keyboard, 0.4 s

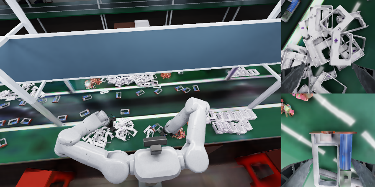R 188 1195 475, -21 96 21, -72 0 -69, 63. L -271 1089 478, 22 96 15, 57 0 -82, 82. Camera 1224, -2 78 62, 100 2 0

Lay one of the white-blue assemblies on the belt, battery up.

R> a1 r6 x14
